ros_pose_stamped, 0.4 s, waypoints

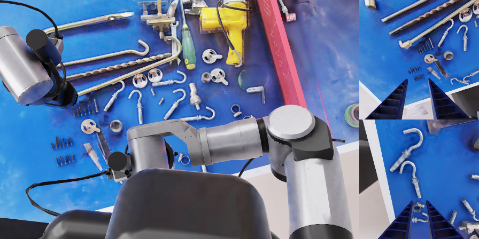R 194 33 55, 0 0 -100, 94 34 0, 26. L 300 275 170, 0 0 -100, -9 -100 0, 40. Camera 134 -13 1162, 15 1 -99, 8 -100 0
right_pose: {position: {x: 0.1939, y: 0.0329, z: 0.0555}, orientation: {x: -0.575, y: -0.818, z: 0.000, w: 0.002}}
right_gripper: {position: 0.0263}
left_pose: {position: {x: 0.3000, y: 0.2751, z: 0.1704}, orientation: {x: 0.999, y: -0.044, z: 0.001, w: 0.000}}
left_gripper: {position: 0.0404}

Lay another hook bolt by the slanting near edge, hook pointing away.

right_pose: {position: {x: 0.1859, y: 0.0418, z: 0.0552}, orientation: {x: -0.498, y: -0.867, z: -0.001, w: 0.002}}
right_gripper: {position: 0.0261}
left_pose: {position: {x: 0.3000, y: 0.2750, z: 0.1703}, orientation: {x: 0.999, y: -0.044, z: 0.001, w: 0.000}}
left_gripper: {position: 0.0401}
